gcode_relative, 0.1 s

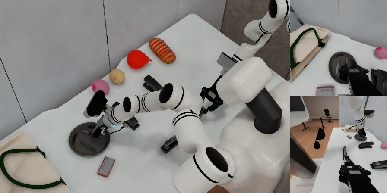R 287 -142 89, 1 76 -65, 100 -1 0, 28. L 509 195 39, 49 22 -84, 42 -91 1, 24. Camera -230 621 1426, 43 -39 -82, -68 -74 0

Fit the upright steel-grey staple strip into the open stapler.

T1 G91 G1 X0.0 Y0.0 Z0.0 A0.0 B0.0 C0.0 S24.4
T2 G91 G1 X-0.9 Y0.1 Z-1.4 A0.0 B0.0 C0.0 S23.3
